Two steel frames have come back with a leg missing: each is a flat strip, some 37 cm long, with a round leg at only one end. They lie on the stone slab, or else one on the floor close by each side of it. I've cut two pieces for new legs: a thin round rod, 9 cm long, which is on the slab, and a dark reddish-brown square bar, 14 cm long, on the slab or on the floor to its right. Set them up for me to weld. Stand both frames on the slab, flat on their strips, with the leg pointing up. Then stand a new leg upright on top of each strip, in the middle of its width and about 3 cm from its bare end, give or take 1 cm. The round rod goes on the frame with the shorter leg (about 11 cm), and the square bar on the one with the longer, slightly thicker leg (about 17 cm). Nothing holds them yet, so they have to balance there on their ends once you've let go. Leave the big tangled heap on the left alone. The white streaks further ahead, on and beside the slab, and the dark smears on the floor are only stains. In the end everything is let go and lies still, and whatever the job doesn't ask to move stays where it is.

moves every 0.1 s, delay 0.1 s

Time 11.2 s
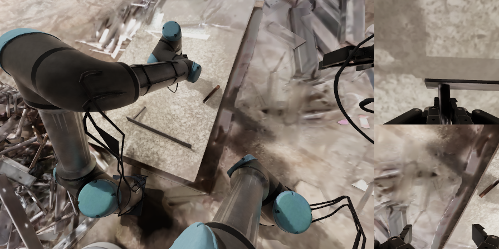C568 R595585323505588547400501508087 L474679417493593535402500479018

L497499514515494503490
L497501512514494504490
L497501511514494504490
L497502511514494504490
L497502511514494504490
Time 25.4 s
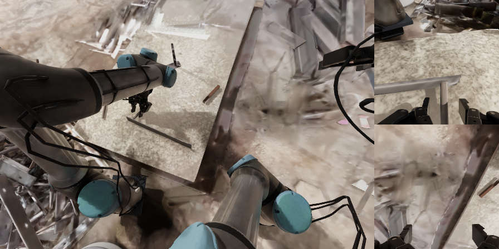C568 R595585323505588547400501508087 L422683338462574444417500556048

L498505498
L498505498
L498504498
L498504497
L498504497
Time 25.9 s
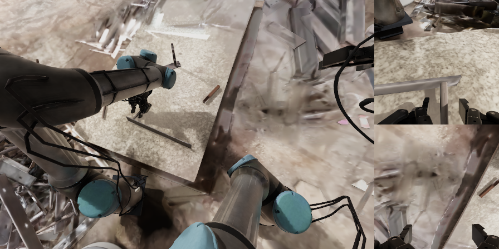C568 R595585323505588547400501508087 L421684337462574445417500556048

L498504498
L498504498
L498504498
L498504498
L498504498
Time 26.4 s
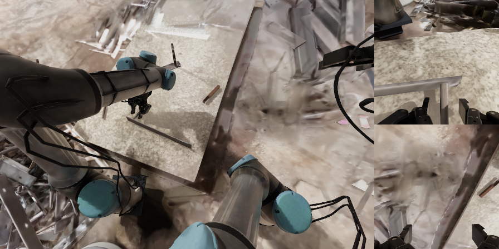C568 R595585323505588547400501508087 L421685337462574445417500556048

L498504498
L498504498
L499504498
L499503499
L499503499
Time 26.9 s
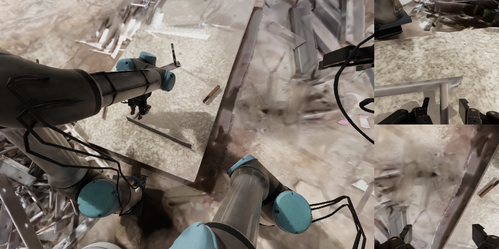C568 R595585323505588547400501508087 L420686336462574445417500556048

L500502500
hold
hold
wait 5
L500499500500499500460
L500499500500499500460
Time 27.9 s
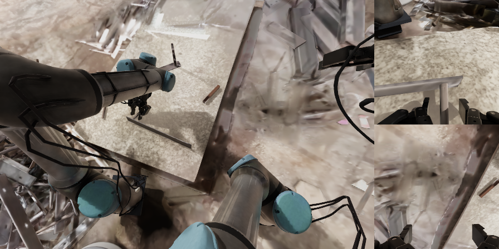C568 R595585323505588547400501508087 L420686336462574445417500556048

L500499500500499500460
hold
L500499500500499500460
L500499500500500500476
L500499500500500500486
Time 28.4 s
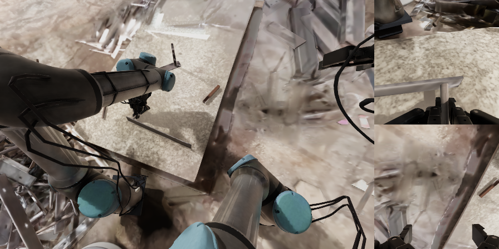C568 R595585323505588547400501508087 L420686336463574444417500556014

L500499500500500500486
L500499500500500500486
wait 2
L500499500
L500498500505500498490
L501498501509501496490
L502496502516502492490
L503495504521503490490
L505493508525505488490
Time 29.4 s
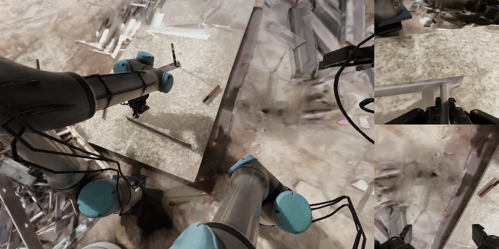C568 R595585323505588547400501508087 L420685336466580451417499556014

L507491510527506486490
L509491514528508486490
L512491516528509485490
L510493513521507489490
L511494514520508489490
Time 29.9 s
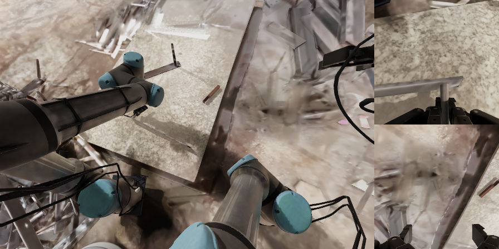C568 R595585323505588547400501508087 L423682340476595478421494561014

L512495515520508488490
L510496514517508490490
L512496515517508489490
L513496516518509488490
L512497514516508489490
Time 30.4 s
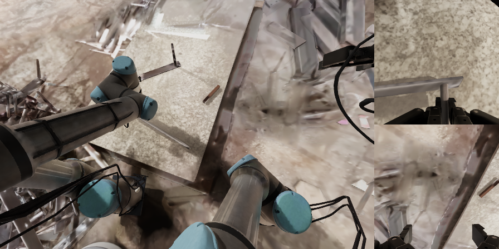C568 R595585323505588547400501508087 L426681345486599498425491565014

L514497515517509488490
L514497516517510487490
L513497515515509488490
L514497515516509487490
L515497515516509487490
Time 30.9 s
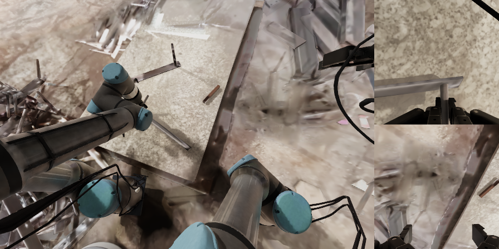C568 R595585323505588547400501508087 L430680350500599515430489570014

L514498514515509488490
L514499514514509487490
L513499513514508488490
L512500512513508488490
L510500509511507490490
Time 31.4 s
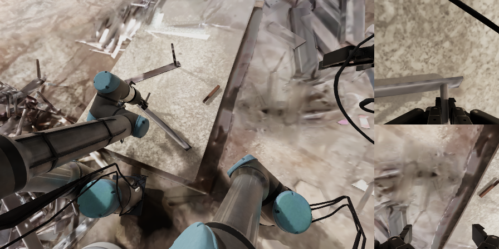C568 R595585323505588547400501508087 L435679354515594530435487574014

L509500508510506490490
L509500507510506490490
L509500507509506490490
L508501507509506490490
L507501506508505491490
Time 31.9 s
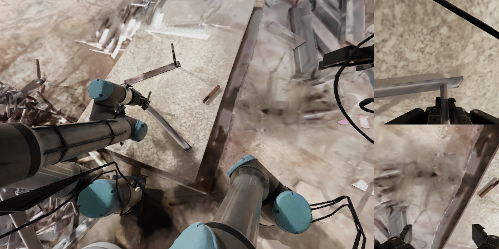C568 R595585323505588547400501508087 L438679357527588538438486577014

L506501505508504491490
L506501504507504491490
L506501504507504491490
L505501503507504492490
L505501503507503492490
